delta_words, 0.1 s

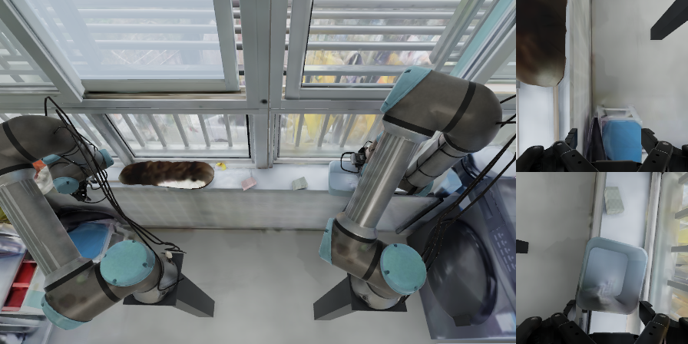R 444 1101 666, 0 98 18, -7 -18 98, 87. L -816 1197 623, 0 100 0, -2 0 -100, 88. Camera 1310, -2 86 52, 100 2 0

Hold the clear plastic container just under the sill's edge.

R left 26 down 57 near 32 tipnear 2 cw 10 tipleft 1 open 1 L right 0 tipaway 0
